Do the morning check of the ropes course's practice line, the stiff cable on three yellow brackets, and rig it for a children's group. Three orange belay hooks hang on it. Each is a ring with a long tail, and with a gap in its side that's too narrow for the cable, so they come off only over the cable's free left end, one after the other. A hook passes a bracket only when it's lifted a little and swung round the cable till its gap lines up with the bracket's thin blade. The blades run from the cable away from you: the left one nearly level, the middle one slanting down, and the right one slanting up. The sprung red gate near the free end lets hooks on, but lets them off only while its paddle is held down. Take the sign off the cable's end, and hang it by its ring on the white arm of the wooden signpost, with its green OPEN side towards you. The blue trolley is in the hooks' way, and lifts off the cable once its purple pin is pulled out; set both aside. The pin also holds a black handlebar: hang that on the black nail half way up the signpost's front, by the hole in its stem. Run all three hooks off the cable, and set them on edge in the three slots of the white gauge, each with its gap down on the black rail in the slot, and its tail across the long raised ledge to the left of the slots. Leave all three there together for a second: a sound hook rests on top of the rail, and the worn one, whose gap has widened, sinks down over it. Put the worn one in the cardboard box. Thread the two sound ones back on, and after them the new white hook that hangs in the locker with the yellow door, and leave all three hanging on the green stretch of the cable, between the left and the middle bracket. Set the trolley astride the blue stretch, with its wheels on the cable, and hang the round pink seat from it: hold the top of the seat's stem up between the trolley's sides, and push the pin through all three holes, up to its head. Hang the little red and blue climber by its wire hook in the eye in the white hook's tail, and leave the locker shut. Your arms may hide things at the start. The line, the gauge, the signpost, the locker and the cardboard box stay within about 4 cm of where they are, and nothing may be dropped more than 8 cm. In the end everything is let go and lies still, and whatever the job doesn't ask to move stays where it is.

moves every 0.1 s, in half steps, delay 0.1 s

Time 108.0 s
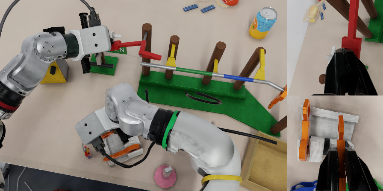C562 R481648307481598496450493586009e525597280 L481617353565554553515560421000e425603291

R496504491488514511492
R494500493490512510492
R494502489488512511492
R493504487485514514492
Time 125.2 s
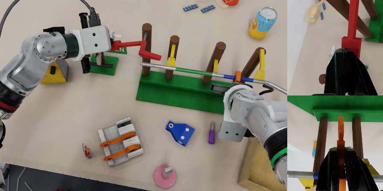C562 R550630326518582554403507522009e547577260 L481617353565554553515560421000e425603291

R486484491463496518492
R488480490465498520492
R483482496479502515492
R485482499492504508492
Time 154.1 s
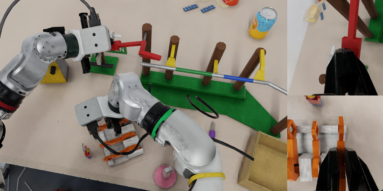C562 R476650312468594486462501593009e519602281 L481617353565554553515560421000e425603291

hold
hold
R500508500 L498476500
R502516500 L496452499
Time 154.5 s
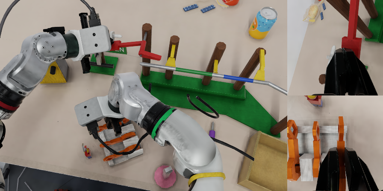C562 R477651312468594486462501593009e519603281 L482615353565554553514560421000e426601292

R502524500 L498434498
R500528498 L500430498
R500528500 L490440494495490495500
R500530500 L477450491494482491500
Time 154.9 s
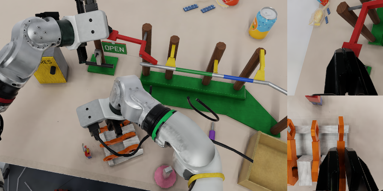C562 R477654312468594486462501593009e519604281 L482604353565554554515560422000e426598291

R500522500 L457476483492472483514
R500512498 L448492479493466479509
R500506498500500500518 L443506476494462475507
R500506498500500500518 L447506473494464475500
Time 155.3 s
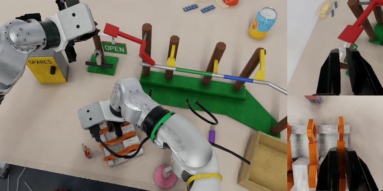C562 R477656312468594486463501593018e519605281 L471605349558550564539552424010e420600288

R502486500500500500514 L446508477496462474500
R502464500e505468503 L446508479497462476500
R500446500e507456503 L449516484497460476500
R497446495 L450522486499460476500
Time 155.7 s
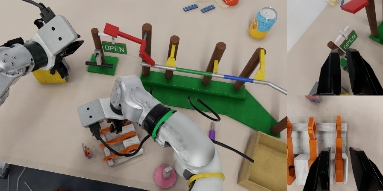C562 R477650313468594488462499593025e519602281 L463608346550546573560543432010e416607284

R498470492 L453532490499460476500
R499488494 L449534493499460478500
R497496497 L452538494498460480505
R498496498 L450544495498458482505
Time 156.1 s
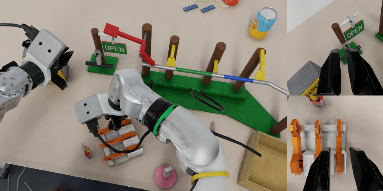C562 R477647312469594486462501593025e520599281 L455617344536542583582529450013e418620280

L454550494496458480508
L452552494496458482505e513556466
L452552494496460482507e508548461
L459552493498464480505
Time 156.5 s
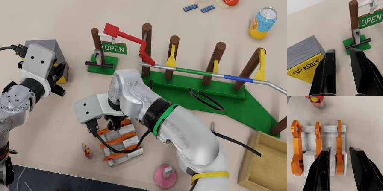C562 R477647312468594486463501593025e520598281 L446627343519542589594517471021e422630276

Re498486500 L478532495499476486500
Re498486500 L479526496500478490505
R502504500 L477526497500478490505
R502506500 L478536495497478488500e502520471
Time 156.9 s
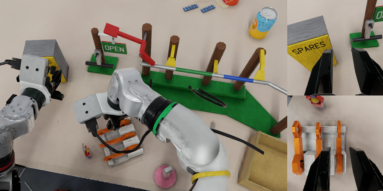C562 R477646311468594486462501593025e520597281 L443632342512542590598508483027e424635272

L483520498501484496500e492508481
L491518496499490496505
L497520497497492495505
L495522495497490495500
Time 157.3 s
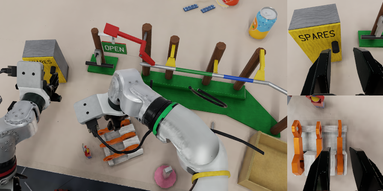C562 R477647311468594486462501593025e520597281 L439636342503542591600504495032e424638268

L495520495497492495500
L493518495499492496500
L493518495499492496500
L491518496497490497500
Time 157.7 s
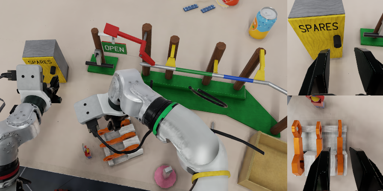C562 R477647311468594486462501593025e520597281 L438638342501543590600499499032e426639267

L495514497498492498500
L498510498
Re498490500 L502506498e490498494
Re498490500 L502504498e489496494
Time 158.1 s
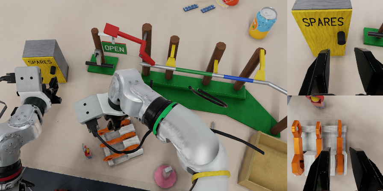C562 R477647312468594486462501593025e520596281 L436639342497543590600499504032e426640266

L507506496
L511506495
L505504497
L503502497
